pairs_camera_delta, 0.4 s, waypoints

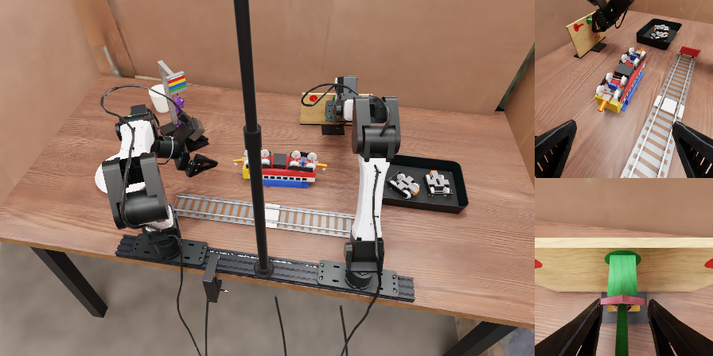R 239 -228 1290, 3 -16 99, 100 3 -2, 41. L -161 -72 1024, 83 6 56, 36 71 -60, 89. Camera 919, 0 -66 -75

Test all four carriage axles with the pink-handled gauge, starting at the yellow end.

R: position x=-2 y=+0 z=+2 rotation rx=+0.0 ry=-0.2 rz=-0.3 grip=-1 | L: position x=+0 y=+0 z=+0 rotation rx=+0.0 ry=+0.0 rz=-0.1 grip=+1
